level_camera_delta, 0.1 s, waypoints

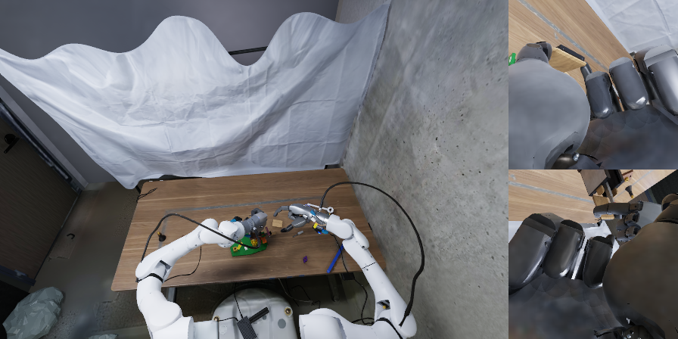R 92 979 536, -65 73 -22, 31 -1 -95, 71, tips -80 -126 220, -80 -211 222, -31 -144 124, -10 -148 121, 4 -149 111. L -40 1036 609, -25 50 83, 96 3 27, 43, tips -55 135 228, -53 190 229, -23 143 133, -4 147 129, 11 154 118. Camera 1311, -2 75 67, 100 3 0

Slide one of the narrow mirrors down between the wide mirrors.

R500500499500500500501t500499500i500501500m500500500r500500500l500500500 L499504502500499500457t500500500i500500500m500500500l500500500
